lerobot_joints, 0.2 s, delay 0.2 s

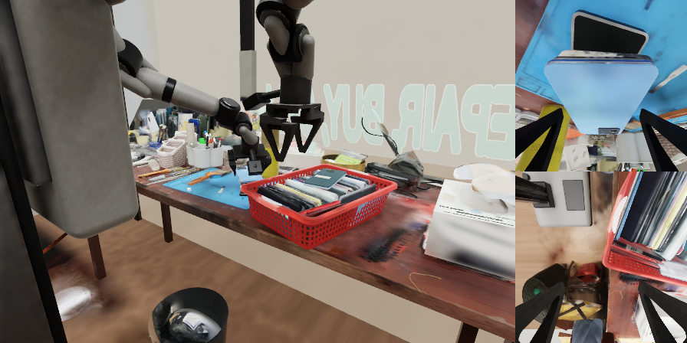R joints -54 73 -75 -142 -6 58 -57, 297 -175 224, -2 1 -100, 100 1 -2, 89. L joints -37 18 -58 -71 -68 8 -69, 538 122 64, 28 29 -92, -74 67 -2, 89. Camera -165 -428 349, 77 56 -30, 59 -81 0
{"right_j1.pos": -54.2, "right_j2.pos": 73.2, "right_j3.pos": -75.2, "right_j4.pos": -141.9, "right_j5.pos": -5.9, "right_j6.pos": 58.1, "right_j7.pos": -57.5, "right_grip.pos": 99, "left_j1.pos": -37.2, "left_j2.pos": 18.2, "left_j3.pos": -58.4, "left_j4.pos": -70.5, "left_j5.pos": -68.2, "left_j6.pos": 8.0, "left_j7.pos": -69.2, "left_grip.pos": 99}

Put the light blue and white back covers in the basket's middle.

{"right_j1.pos": -54.2, "right_j2.pos": 73.2, "right_j3.pos": -75.2, "right_j4.pos": -141.9, "right_j5.pos": -5.9, "right_j6.pos": 58.1, "right_j7.pos": -57.5, "right_grip.pos": 99, "left_j1.pos": -37.1, "left_j2.pos": 18.1, "left_j3.pos": -58.3, "left_j4.pos": -70.4, "left_j5.pos": -68.3, "left_j6.pos": 8.0, "left_j7.pos": -69.1, "left_grip.pos": 97}
